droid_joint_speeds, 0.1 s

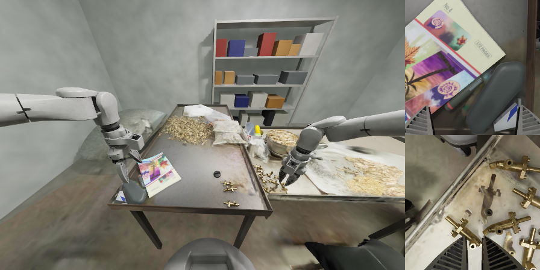R joints 67 -64 -153 -86 -1 23 50, 463 -437 -28, 0 0 -100, 78 62 0, 19. L joints -84 79 141 -118 -10 32 -78, 434 366 121, 0 0 -100, -100 6 0, 110. Base. Camera 49 25 573, 84 0 -54, 0 -100 -1

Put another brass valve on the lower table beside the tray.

[0.35, -0.13, 0.00, -0.24, 0.02, -0.02, 0.30, 0.84, 0.00, 0.00, 0.00, 0.00, 0.00, 0.00, 0.00, 0.09, 0.000, 0.000, 0.00]
